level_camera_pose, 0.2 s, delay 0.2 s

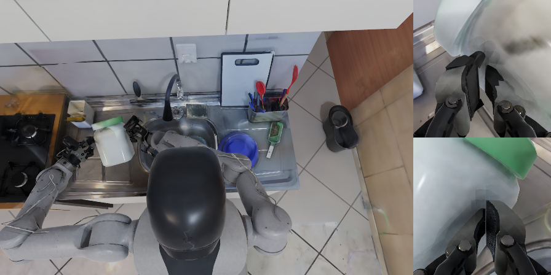R -379 1100 395, -88 32 34, 43 26 87, 0. L -528 1095 351, 51 23 83, 84 8 -54, 0. Camera 1237, 0 95 31, 100 0 0
R405775349412532534543526587000 L368774338551523583584508446000

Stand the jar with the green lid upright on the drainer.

R405771342410530531539526588000 L371771333554522582583506444000
